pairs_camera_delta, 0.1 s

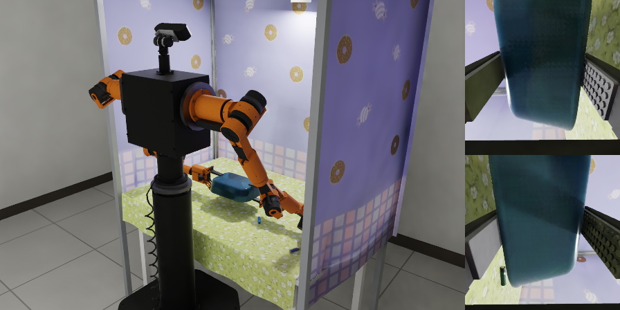R 87 171 1951, -77 -21 60, -1 -94 -35, 60. L -57 132 2063, 76 22 -61, 1 94 35, 60. Camera 938, 0 -94 -34

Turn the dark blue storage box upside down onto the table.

R: position x=-1 y=+1 z=+0 rotation rx=+0.0 ry=-0.2 rz=-0.1 grip=-4 | L: rotation rx=+0.0 ry=-0.1 rz=-0.1 grip=+12
